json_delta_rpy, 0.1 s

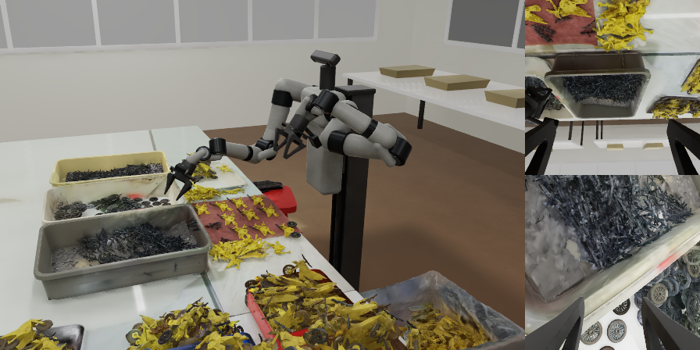R 615 28 141, 60 31 -74, 77 -48 42, 46. L 274 252 337, 56 2 -83, 0 100 2, 89. Camera 854 1709 825, -31 -89 -34, -94 33 0

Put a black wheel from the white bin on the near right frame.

{"right": {"position": {"x": 15.1, "y": -22.3, "z": 1.7}, "rotation": {"roll": 0.4, "pitch": 0.4, "yaw": -1.9}, "grip": 0.51}}
